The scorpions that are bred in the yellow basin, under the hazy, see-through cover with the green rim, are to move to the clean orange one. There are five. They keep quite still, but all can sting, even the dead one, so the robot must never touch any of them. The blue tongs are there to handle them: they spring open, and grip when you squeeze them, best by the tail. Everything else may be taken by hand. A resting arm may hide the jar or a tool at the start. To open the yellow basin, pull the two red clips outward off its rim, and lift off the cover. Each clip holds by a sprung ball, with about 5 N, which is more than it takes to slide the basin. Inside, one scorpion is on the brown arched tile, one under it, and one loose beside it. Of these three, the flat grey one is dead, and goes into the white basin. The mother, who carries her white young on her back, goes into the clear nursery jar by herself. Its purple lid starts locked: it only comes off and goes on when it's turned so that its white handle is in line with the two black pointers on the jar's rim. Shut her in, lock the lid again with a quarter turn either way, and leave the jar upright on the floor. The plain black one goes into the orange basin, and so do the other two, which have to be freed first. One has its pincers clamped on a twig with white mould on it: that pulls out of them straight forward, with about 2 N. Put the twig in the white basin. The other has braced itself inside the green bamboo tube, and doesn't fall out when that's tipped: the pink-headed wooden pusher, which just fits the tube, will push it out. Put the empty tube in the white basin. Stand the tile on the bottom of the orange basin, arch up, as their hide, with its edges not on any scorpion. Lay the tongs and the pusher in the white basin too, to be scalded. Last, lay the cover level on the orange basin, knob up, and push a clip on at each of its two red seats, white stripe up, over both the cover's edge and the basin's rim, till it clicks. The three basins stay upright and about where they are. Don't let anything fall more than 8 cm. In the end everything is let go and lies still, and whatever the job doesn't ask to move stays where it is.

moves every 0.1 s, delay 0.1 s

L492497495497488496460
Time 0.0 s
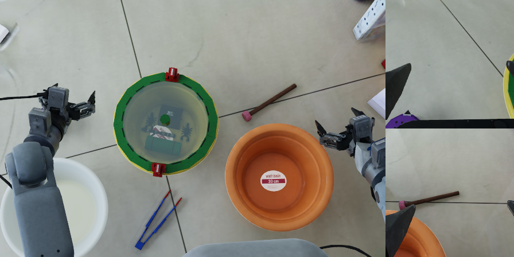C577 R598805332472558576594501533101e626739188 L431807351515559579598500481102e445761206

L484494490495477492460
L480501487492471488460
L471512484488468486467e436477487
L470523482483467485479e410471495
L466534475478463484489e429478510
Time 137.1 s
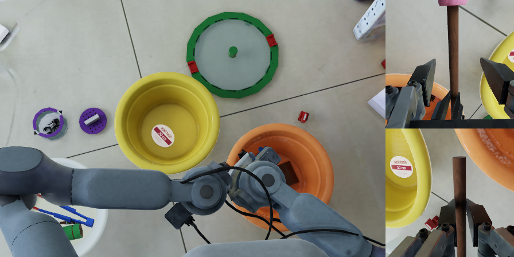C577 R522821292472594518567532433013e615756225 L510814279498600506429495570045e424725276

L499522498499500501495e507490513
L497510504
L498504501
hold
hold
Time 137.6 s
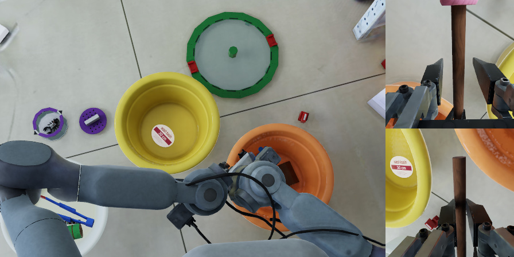C577 R522821292472594518567532433013e615756225 L510821279497600505429495570034e426725278

hold
L501500500500500500466
L500500500500500500466
L500500500500500500477
L500500500500500500487
L500500500500500500487
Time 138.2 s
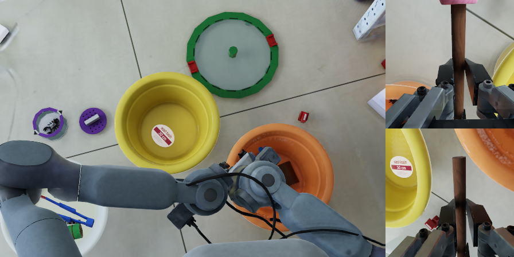C577 R522821292472594518567532433013e615756225 L510821279497600505429495570013e426725279

L500500500500500500487
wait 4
R501500500500500500527
R501499500500500500527
R500499500500500500523 Le502489509
R500499500500500501507 Le502489509
R503488498e509495504
R508476496
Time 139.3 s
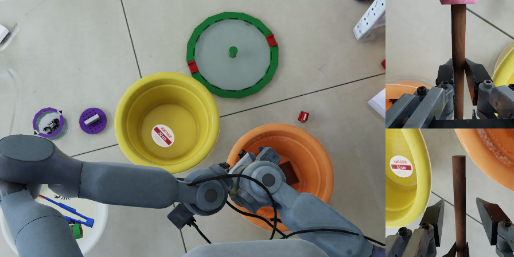C577 R522820292471594517567532433038e616755226 L510821279498600505429495570013e427722281

R509477515509491497500 Le505483514
R510485534517482496500 Le508478519
R511499549517481495500e518487527 L486491503498487500490
R512510556515483494500e510490530 L475484500495473500490
R514515562514485493500 L460483502496467500490e460478483
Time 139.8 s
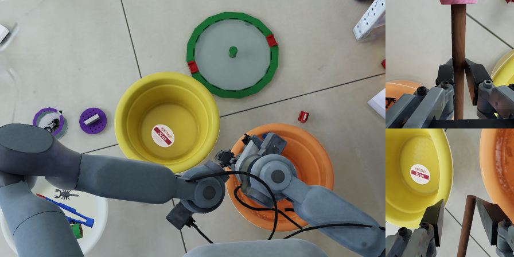C577 R526814303470591528579540454039e624750232 L509820278498600502424497565013e427716285

R515517560513486492500 L451484501496465501490e453474476
R515517561512487492500 L440488500495465503490
R515517560511488492500 L440491500495466503490
R516516561511489492500e492498524 L439493499496466503490
R514516560511489492500e490498525 L439495499496466504490
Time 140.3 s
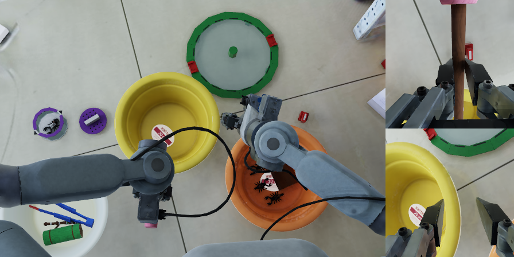C577 R531821337472585544593536490039e623746249 L479814277496599490400496501013e403705268

R515517559511490492500 L439498498495466506490
R516516560511490491500 L438500500496465507490
R515518559510489491500 L437504499496465508490
R515518559510489490500 L438508497495465509490
R517522559511490489500 L442514497495465511490
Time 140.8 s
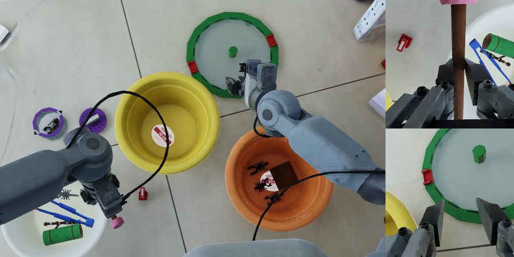C577 R536828368472578556596523516039e617744263 L448814275495597478420483443013e390696248

R515524558511490489500 L443519497495465512490
R513527543509492489500 L449530495495466512490
R510527531508494490500 L452539496496466513490
R505519513504496494500 L465551495496471512490
R505508503 L474558497496475511490
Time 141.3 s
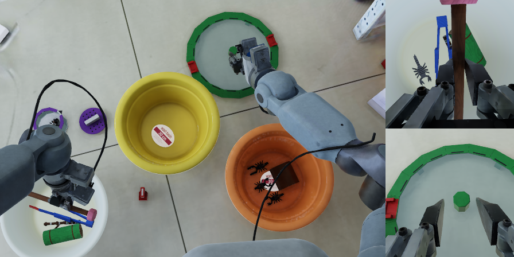C577 R539839390474572565594503534039e605742276 L424828272493594466472466410013e389699245

R503500502 L486554496497484508490
L490546498498491505490
L496531498499495502490
L496520499
L498509499
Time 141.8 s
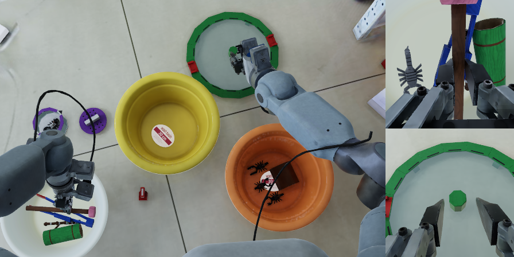C577 R541840391475572565594501534039e604742277 L419850272492592462496461408013e396712252

L500503499
hold
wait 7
L500501499500501500517
L500501499500501500517
L500500499500500500515
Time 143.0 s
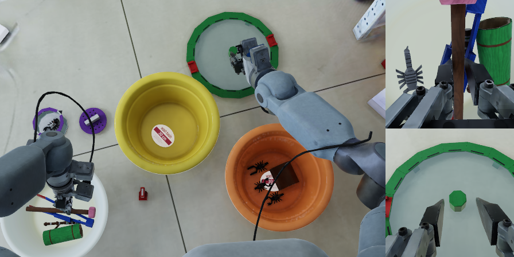C577 R540840391475572565594501534039e604742277 L419852271492592461496461408019e397713252

L500501501500500500506
L500489504
L501478507
L502459516504497499500
L505448524507494498500
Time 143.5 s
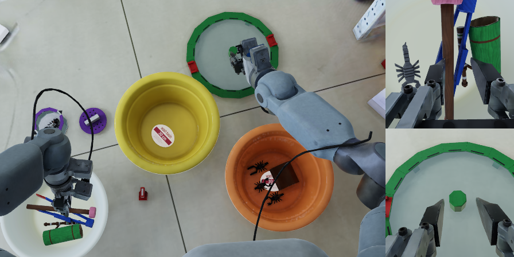C577 R540840391475572565594501534039e604742277 L419845272493592461497461408029e395709251

L508451539511490497500
L513460550513488495500
L511473558514487495500
L509482562514486495500
L508493563513485494500e503510500
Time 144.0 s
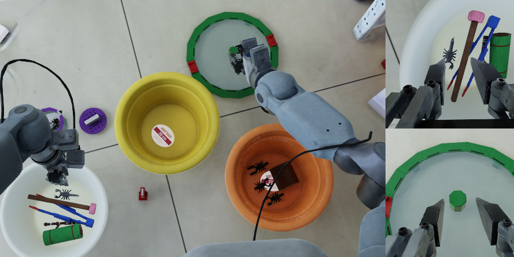C577 R540840391475572565594501534039e604742277 L423826294506598480514479403029e389700245

L506499565513484493500e506517504
L508510561511484492500
L506516559511484492500
L507525555511484491500
L505532551510484491500
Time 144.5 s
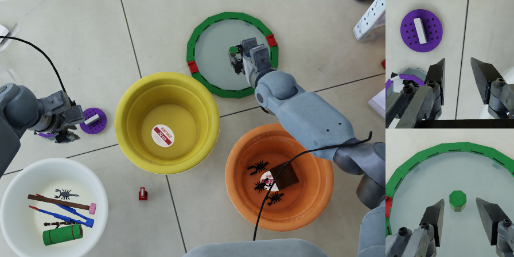C577 R540840391475572565594501534039e604742277 L428828323521598504537496407029e393707248

L504536533507487493500
L502534519505490495500
L498521506502495497500
L498507501e504508498
L498500501e501504497
